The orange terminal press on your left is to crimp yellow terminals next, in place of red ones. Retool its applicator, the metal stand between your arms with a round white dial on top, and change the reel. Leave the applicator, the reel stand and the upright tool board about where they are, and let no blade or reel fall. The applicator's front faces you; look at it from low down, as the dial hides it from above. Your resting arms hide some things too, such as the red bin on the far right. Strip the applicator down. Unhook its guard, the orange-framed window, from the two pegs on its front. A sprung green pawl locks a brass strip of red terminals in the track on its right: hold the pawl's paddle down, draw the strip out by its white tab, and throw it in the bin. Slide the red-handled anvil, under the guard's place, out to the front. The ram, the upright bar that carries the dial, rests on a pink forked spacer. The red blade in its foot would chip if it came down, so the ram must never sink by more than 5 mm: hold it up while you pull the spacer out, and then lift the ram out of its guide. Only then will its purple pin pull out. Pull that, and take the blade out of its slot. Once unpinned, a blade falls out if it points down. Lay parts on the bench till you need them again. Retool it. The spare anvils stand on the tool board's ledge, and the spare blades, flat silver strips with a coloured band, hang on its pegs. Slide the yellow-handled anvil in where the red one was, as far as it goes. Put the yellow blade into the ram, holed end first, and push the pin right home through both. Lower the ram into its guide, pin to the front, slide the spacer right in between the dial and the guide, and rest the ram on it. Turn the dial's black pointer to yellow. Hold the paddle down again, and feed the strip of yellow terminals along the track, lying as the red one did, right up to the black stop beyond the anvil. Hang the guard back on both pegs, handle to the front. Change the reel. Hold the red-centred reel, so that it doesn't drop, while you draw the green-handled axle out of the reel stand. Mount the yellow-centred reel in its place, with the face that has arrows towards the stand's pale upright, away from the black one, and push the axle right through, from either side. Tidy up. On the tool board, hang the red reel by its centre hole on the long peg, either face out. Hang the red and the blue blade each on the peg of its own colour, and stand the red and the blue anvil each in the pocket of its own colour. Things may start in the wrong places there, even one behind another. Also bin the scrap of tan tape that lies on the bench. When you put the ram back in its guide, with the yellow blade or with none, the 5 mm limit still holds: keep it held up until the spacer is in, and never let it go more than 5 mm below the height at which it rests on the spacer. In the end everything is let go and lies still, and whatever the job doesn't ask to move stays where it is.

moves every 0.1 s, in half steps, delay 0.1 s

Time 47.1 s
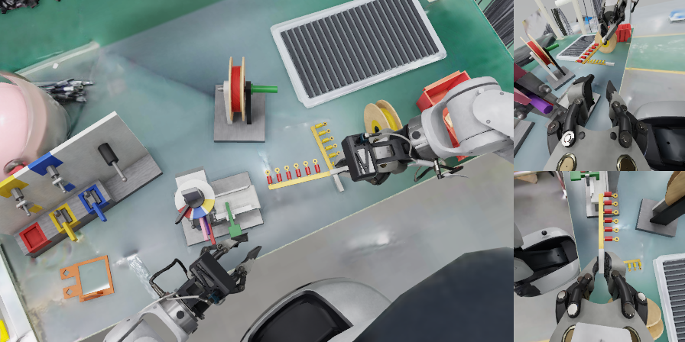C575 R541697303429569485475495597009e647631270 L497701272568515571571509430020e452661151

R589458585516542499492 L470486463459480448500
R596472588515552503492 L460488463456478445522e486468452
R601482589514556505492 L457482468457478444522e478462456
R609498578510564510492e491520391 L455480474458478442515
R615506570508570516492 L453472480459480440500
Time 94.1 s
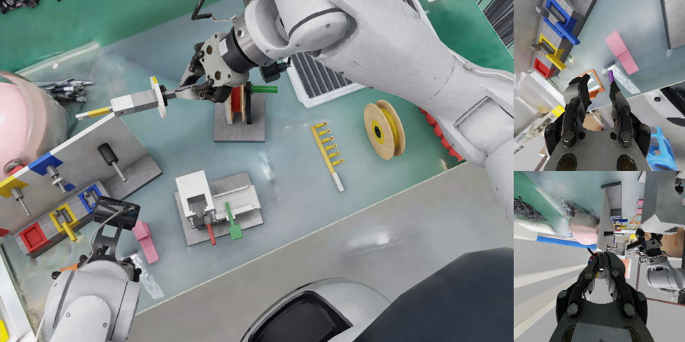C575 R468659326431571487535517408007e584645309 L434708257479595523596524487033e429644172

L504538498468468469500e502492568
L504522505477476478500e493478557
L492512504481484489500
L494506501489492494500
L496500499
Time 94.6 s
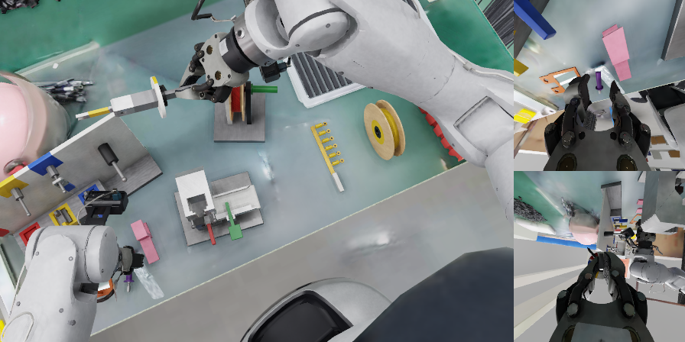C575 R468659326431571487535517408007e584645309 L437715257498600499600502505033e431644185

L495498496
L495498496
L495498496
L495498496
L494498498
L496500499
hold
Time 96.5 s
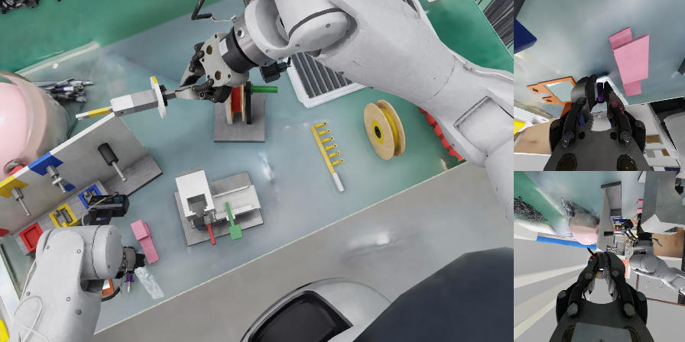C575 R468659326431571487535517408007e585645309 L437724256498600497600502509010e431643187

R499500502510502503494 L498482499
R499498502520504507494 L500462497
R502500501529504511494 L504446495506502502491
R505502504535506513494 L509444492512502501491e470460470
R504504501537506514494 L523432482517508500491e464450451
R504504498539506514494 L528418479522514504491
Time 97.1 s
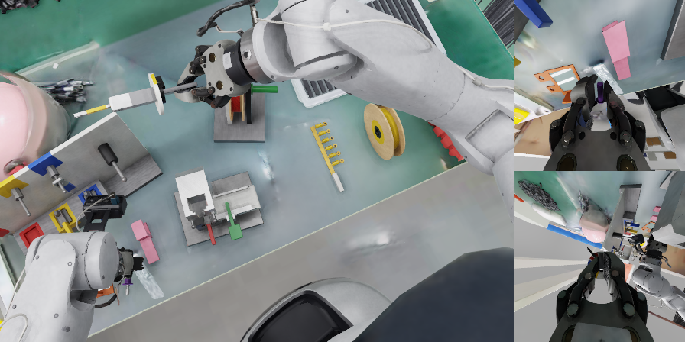C575 R467657328425565507528542414007e590648307 L439714255499600502600501508010e427638183

R504506498539506514494 L531400498530514507491
R504506495538506513494 L526386522533512509491
R505508496536506512494 L514376548533510512491
R504508495535504513494 L507376562532508514491e483452510
R504510495527502510494 L501382573531506515491e484452528
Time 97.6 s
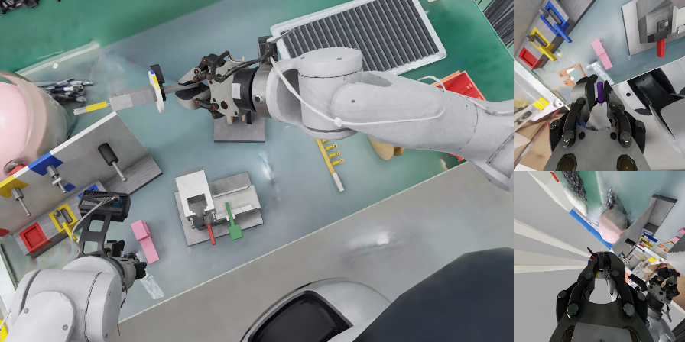C575 R468655329418547533515573433007e598653302 L444690259493596527600508499010e422629174

R504512495521502505494 L497386578528504516491
R502508497510502503494 L497392585527502515491
R501508496 L495392591528500513491
L492398596528498513491
L493402597528496513491e503458560
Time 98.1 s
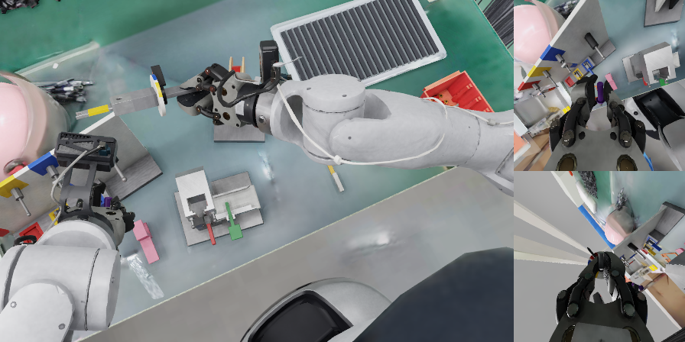C575 R468656328417539539510581442007e601654300 L442664280482585550598521500010e420620185

L496406604529494511491e507456565
L496412606529492511491
L504428610530486507491
L510440612530484503491
L520468601528480496491
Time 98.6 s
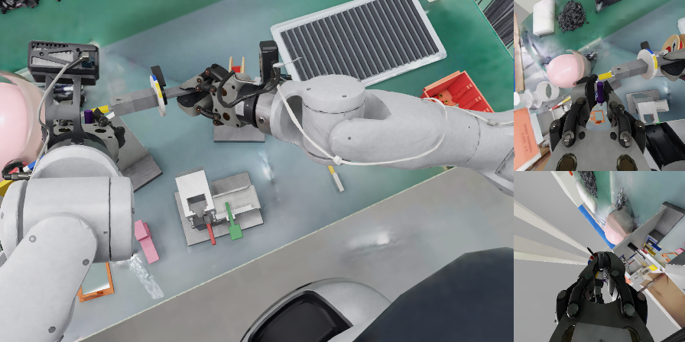C575 R468656328417539539510581442007e601654300 L442644308470567568595527516010e424614201

L522488588526476492491
L525510563519480491491
L522518544513484492491
L512514521505492496491
L505508506
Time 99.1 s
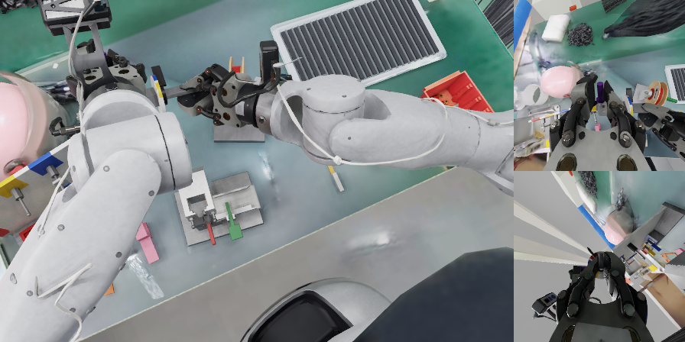C575 R468656328417539539510581442007e601654300 L447643325461556573592517536010e433617215

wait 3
L501504498
L501506496502498501491
L500510493
L502512491
L500510490e503528492
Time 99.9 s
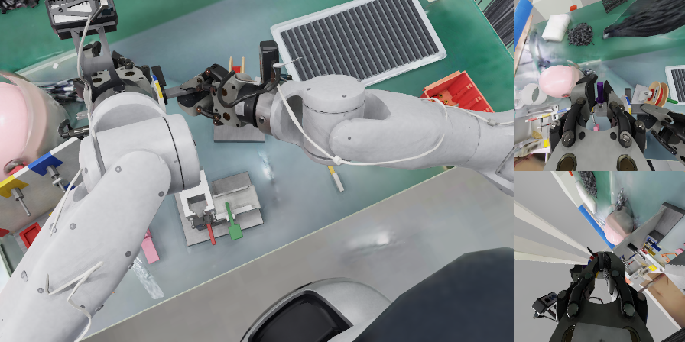C575 R468656328417539539510581442007e601654300 L448645325460556573591517537010e433618215

L500510490e505532494
L504514491
L506514489
L502508491
L502512491
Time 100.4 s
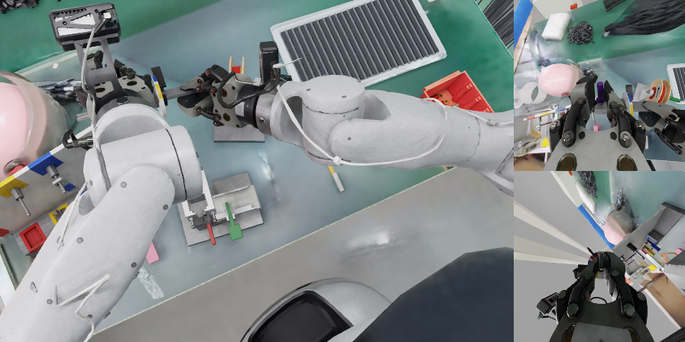C575 R468656327417539539511581442007e601654300 L448647323460555573591517537010e434623214

L501514488e503526492
L501516488e504530491
L502514491
L501508496
hold
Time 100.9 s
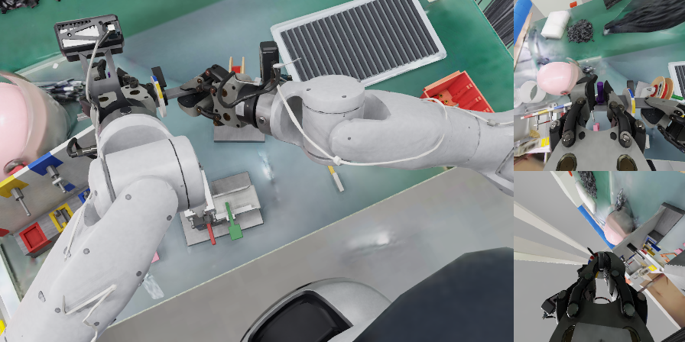C575 R468656328417539539511581442007e601654300 L448650321460555573591517537010e434627212

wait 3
L500502497500500497523
L500502497500500497523
L500500500500500500518
hold
L508486486
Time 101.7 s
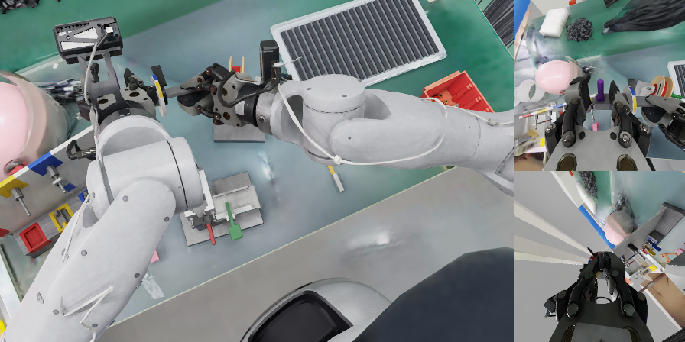C575 R468656328417539539510581442007e601654300 L448650321461556573591516537031e434627212

L517474470e496502492
L524470458e492506484
L528478451501504498500
L529508437501510496500
L529532424501512496500
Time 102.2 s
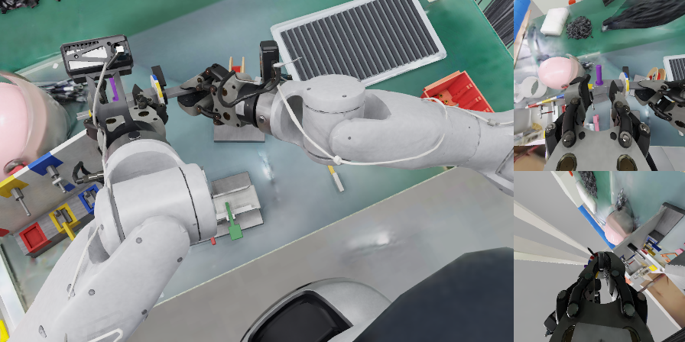C575 R468656328417539539510581442007e601654300 L453646311462556574592516535031e432629207

L519568410498512493500
L513584405496512495500e490562396
L500596406493506492489e500564388
L496598410493502492489
L488602414492498494492
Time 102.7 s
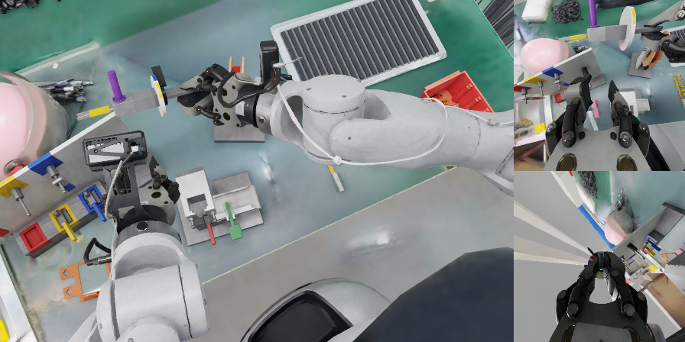C575 R468656328417539539510581442007e601654300 L456664290472560575596512527025e429640185

L487608416490496493500
L495612422492494491500e535546402
L503616425492492491500e546548407
L526612437496492489500
L540604450500494490500
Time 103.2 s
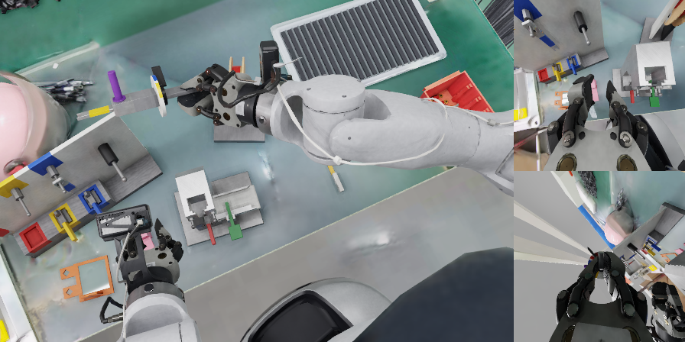C575 R468656328417539539510581442007e601654300 L456690271472565571595508530020e435650162

L566594464503496492500
L585586476506498492500e584564467
L594566490508502493500e592566473
L582554493506498492500
L560534502506500495500
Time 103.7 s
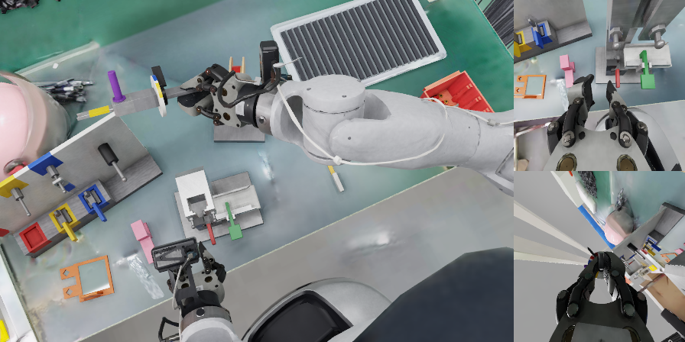C575 R468656328417539539510581442007e601654300 L473710265474563573595501532020e450661153

L549526501505500496500e557526487
L523512502e541518488
L510506500
L495498504
L498498503
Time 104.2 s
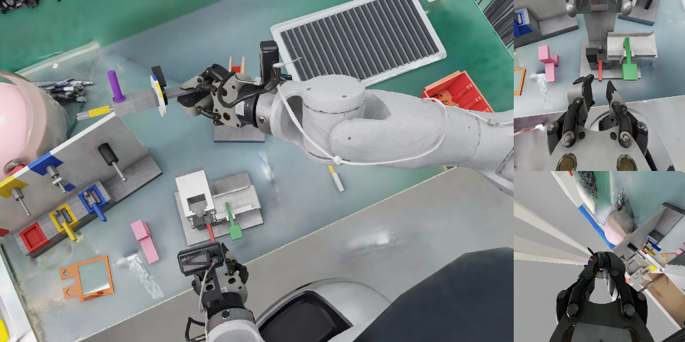C575 R468656328417539539510581442007e601654300 L481714265476561575595498532020e459665151

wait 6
L497506515498502496500
L493514527496502492500
L486516532
L487516531e528516513
L494510518500500500480e529514504
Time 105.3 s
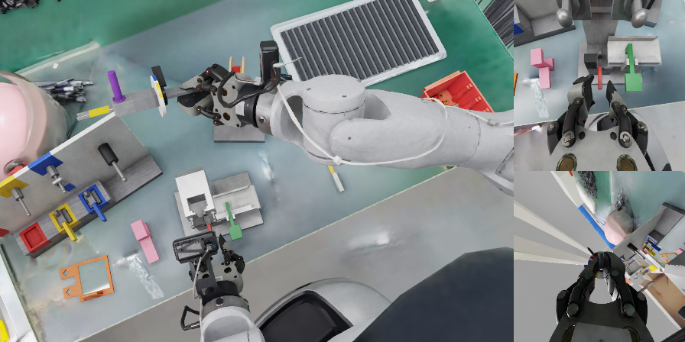C575 R468656328417539539510581442007e601654300 L480716270479563575595495531020e460667154

L498506503498498499480
L500504497500498500490
L500504497500500500493
L500504497498500499493
L500504497498500499493
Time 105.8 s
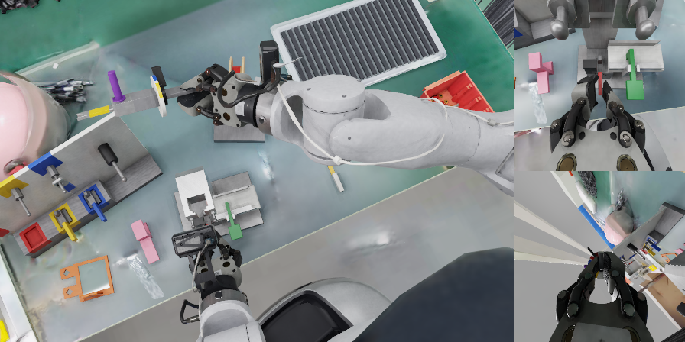C575 R468656328417539539510581442007e601654300 L479717272478563575595495532007e463668154

L500504497
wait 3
L502502491
L505500484
L508500469
L512500459
L510500453e517490453
L506498452e520488450
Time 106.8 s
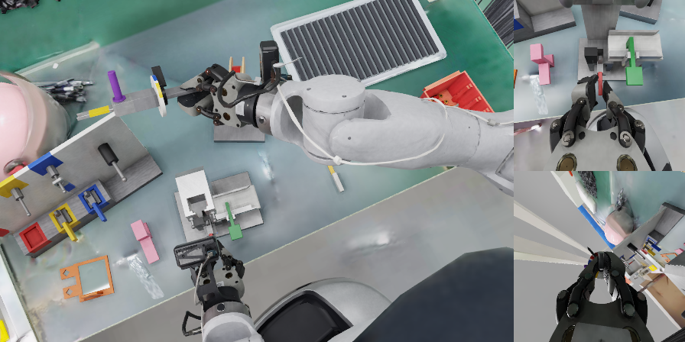C575 R468656328417539539510581442007e601654300 L481717266478563575595495532007e463666149

L478492456500494503493
L450486463501492506493
L410474474502488507493
L384466479503484510493
L367458492506482512493e485478477
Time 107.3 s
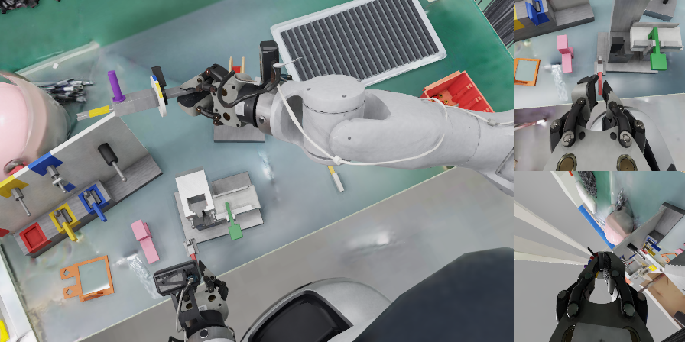C575 R468656328417539539510581442007e601654300 L470714257472562573593498538007e462662140

L368458500506482512493e492486484
L365460508506480512493
L366462513507478510493
L363472518505480506493
L362482522505482504493
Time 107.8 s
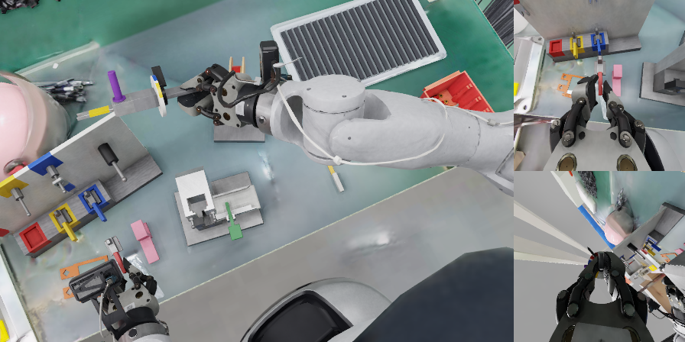C575 R468656328417539539510581442007e601654300 L438706259455555570585503552007e458659139

L363502521501484498493
L369518520499488494493
L386528513498492493493e487510538
L404530509498494493493e489510534
L434528506498496493493
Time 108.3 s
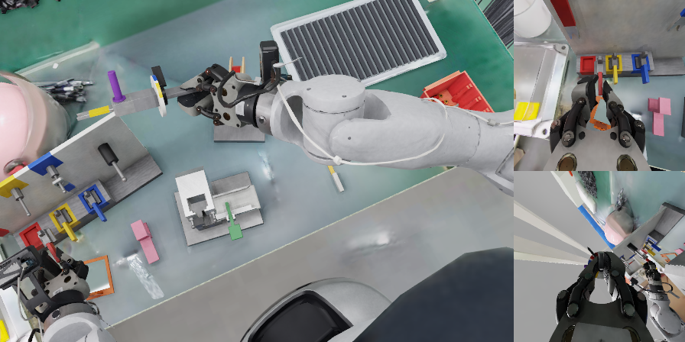C575 R468656328417539539510581442007e601654300 L408710263451558565580500560007e453660147

L449518505499498494493
L474506505
L486498502
L498496503
hold
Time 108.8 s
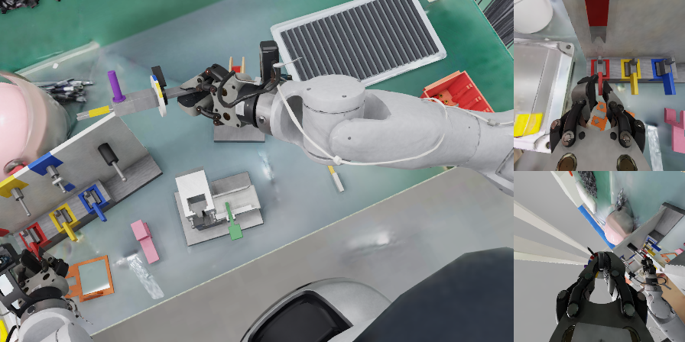C575 R468656328417539539510581442007e601654300 L400713263452560564579498561007e451661151

L499496502
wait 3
L499502502495502496493
L499506502492502494493
L497504500494500495493
L500506500
L501510498
L501516498
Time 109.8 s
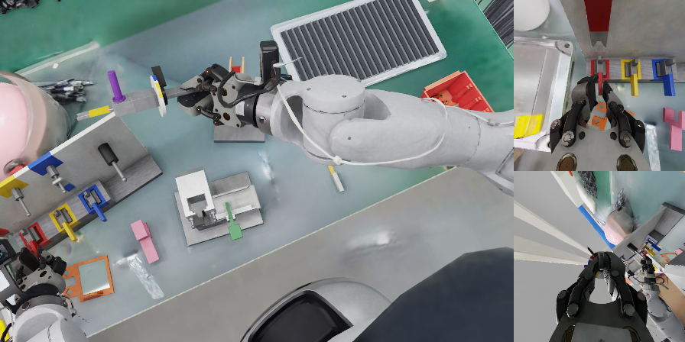C575 R468656328417539539510581442007e601654300 L400714264455564562579497561007e450660152

L503514500
L504512498
L503510500
L503510500
L503506500
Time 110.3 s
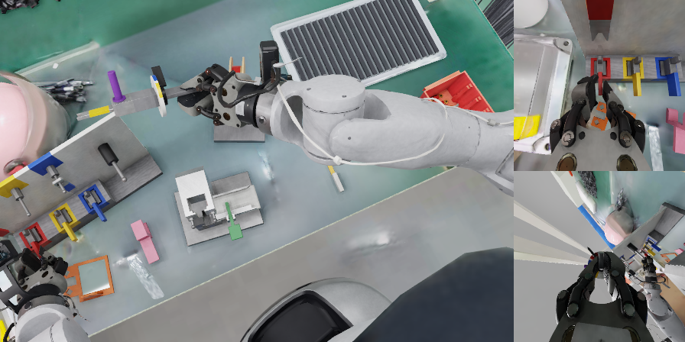C575 R468656328417539539510581442007e601654300 L400715264455564562579497561007e450661153

L500500500
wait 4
L501504498
L504506498
L504506498
L501506498
L501506498
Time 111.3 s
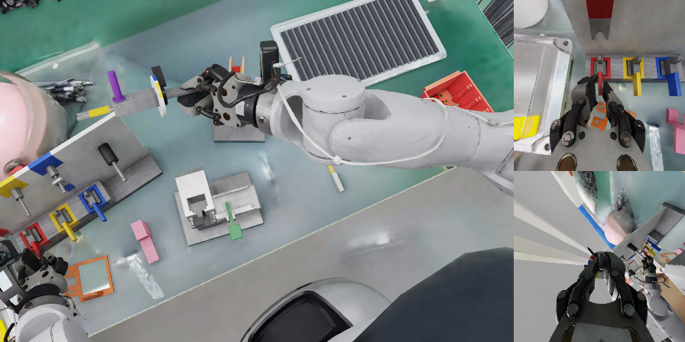C575 R468656328417539539510581442007e601654300 L400716264455564562579497561007e451661153

L501506498
L501506498
L500500500
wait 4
L500500500500500500517
L500502500500500500517
L500502500500500500514
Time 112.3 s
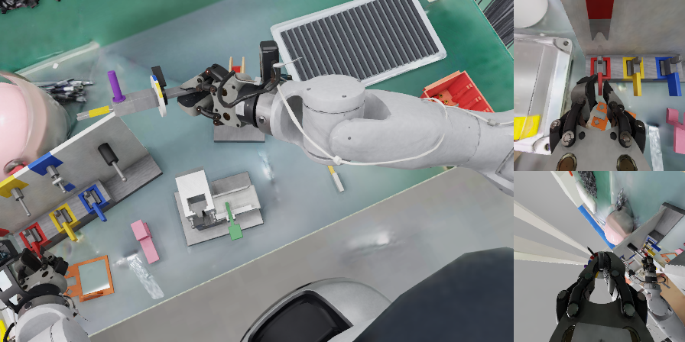C575 R468656328417539539510581442007e601654300 L400715264455564562579497561014e450661152

hold
L509490487
L519478474
L523474469
L523478472
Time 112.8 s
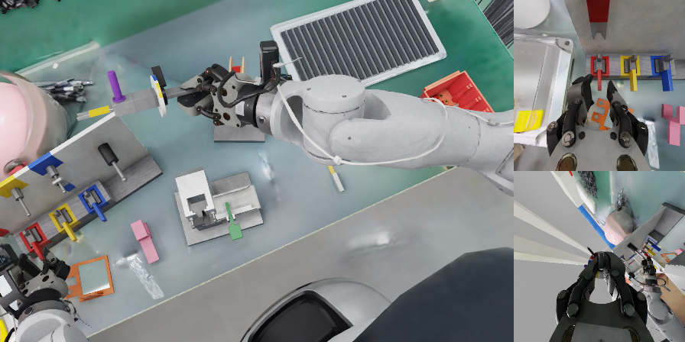C575 R468656328417539539510581442007e601654300 L402712261455563563579497561023e451660150

L532486491500500503500
L540496507
L557506527503502502500
L566512536
L554514538
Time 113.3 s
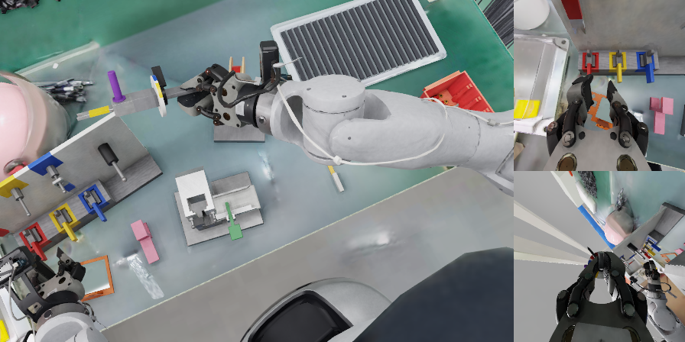C575 R468656328417539539510581442007e601654300 L410710262453561563579498561023e453661148

L538510536
L516508519
L508506506
L501504498
hold
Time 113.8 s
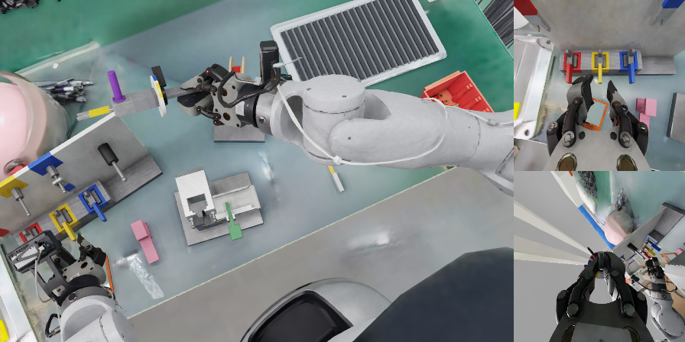C575 R468656328417539539510581442007e601654300 L417712268453561564580498560023e455664153

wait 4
L494512508502498504500
L487522518505496506500
L486528522
L483524523
L488512516502502501477
L495502506500502500477
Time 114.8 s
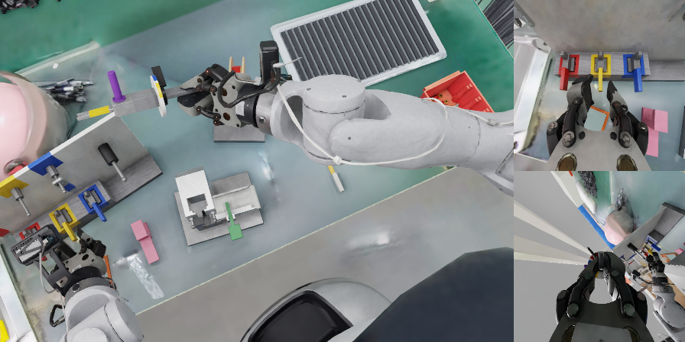C575 R468656328417539539510581442007e601654300 L414717272450558564579499562018e457666157

L500500500500500500487
L500500500500500500493
L500500500500500500493
L500500500500500500493
L503488500
L503474500
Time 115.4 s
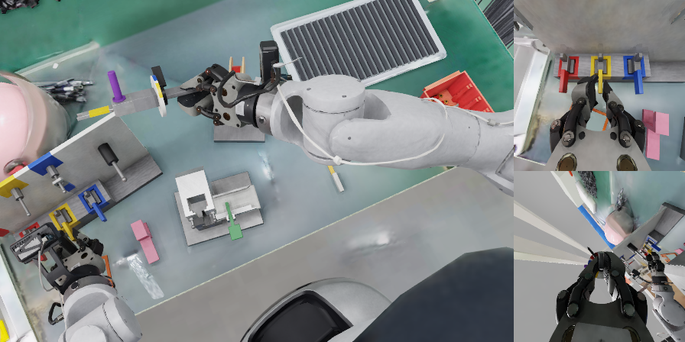C575 R468656328417539539510581442007e601654300 L413717272451559564579499562007e456666157

L515458496504502505493
L528450493505504506493
L563458482507508508493
L588462475509508512493
L613482469507510510493
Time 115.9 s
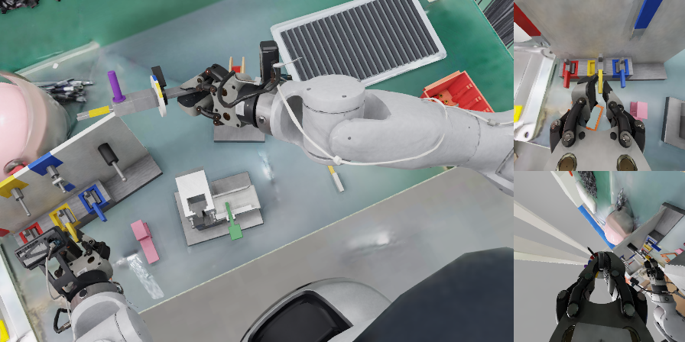C575 R468656328417539539510581442007e601654300 L421707270449553568580501560007e457664152

L621492467505512506493
L625512465502514501493
L622520466500514497493e551500458
L621534467495514494493e553502465
L620542472493514490493
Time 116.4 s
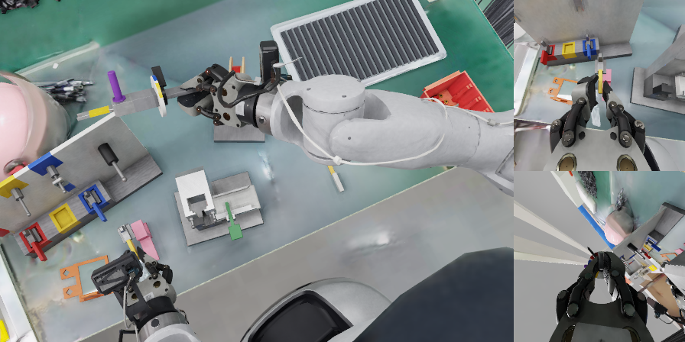C575 R468656328417539539510581442007e601654300 L449708263454550574586502551007e466664141

L616546481492518487493
L610544489492518487493
L593532502493518492493
L582524511494518495493
L557510517498514499493e519512514
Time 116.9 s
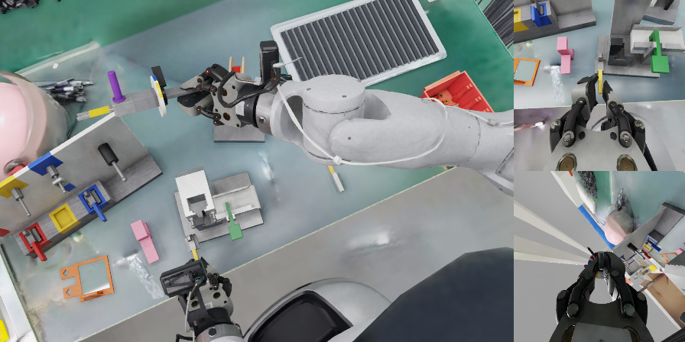C575 R468656328417539539510581442007e601654300 L475717259470558576592498538007e473665139

L541502518500510500493e518512513
L520500510
L509500504
hold
hold
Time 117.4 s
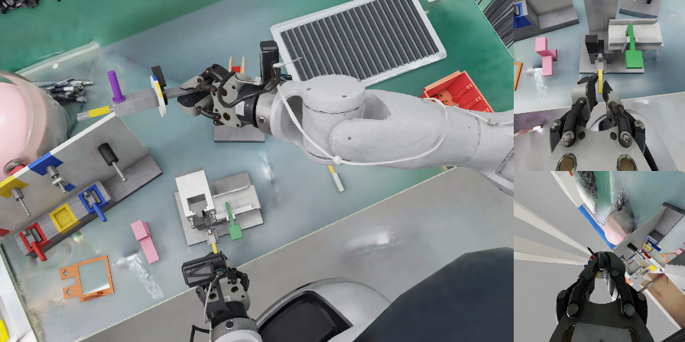C575 R468656328417539539510581442007e601654300 L482718262475559577594498533007e476667141

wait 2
L501500506
L500500510501498498493
L499500512
L495500514
L493498512
L493498512
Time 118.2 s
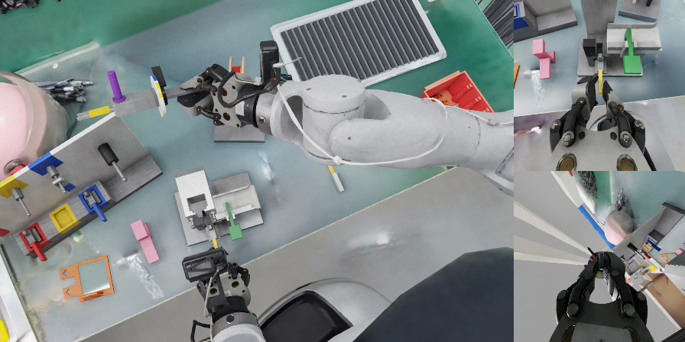C575 R468656328417539539510581442007e601654300 L482718264474559577594497533007e476668143

L500500500
L500500500
hold
hold
hold
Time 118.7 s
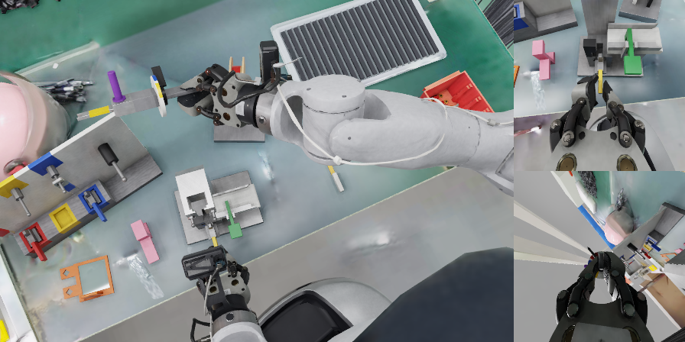C575 R468656328417539539510581442007e601654300 L482718265474559577594497534007e476668144

L497498500
L494498501
L496498499
L496498499
L496498499
L496498499
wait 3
